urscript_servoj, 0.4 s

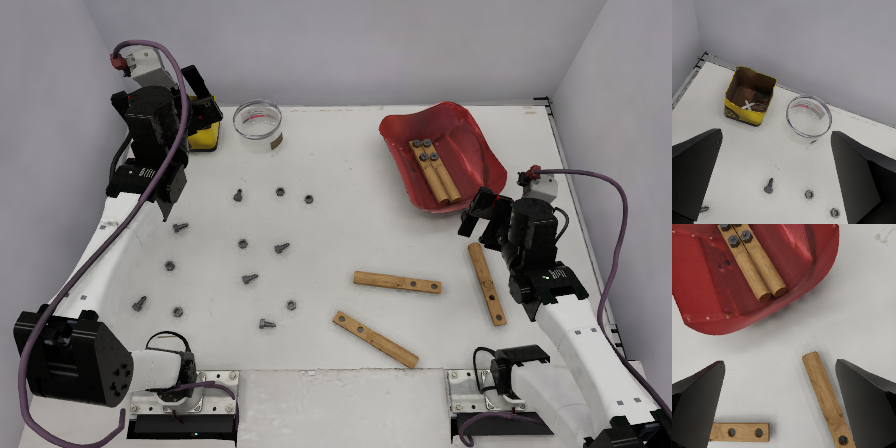R joints 7 47 29 -11 9 23, 289 -282 173, 87 -4 -49, -16 -96 -22, 92. L joints -8 76 68 -2 -19 -12, 437 291 347, 96 20 -18, 24 -95 21, 92. Camera -164 18 978, 49 0 -87, -1 -100 0
servoj([0.1163, 0.8155, 0.5090, -0.1901, 0.1631, 0.4025]) # right
rq_move(0) # right
servoj([-0.1456, 1.3198, 1.1912, -0.0396, -0.3290, -0.2176]) # left
rq_move(0) # left

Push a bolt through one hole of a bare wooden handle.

servoj([0.2779, 0.8134, 0.5236, -0.2939, 0.1969, 0.3643]) # right
rq_move(129) # right
servoj([-0.1430, 1.2637, 1.0615, -0.0205, -0.1951, -0.1415]) # left
rq_move(121) # left
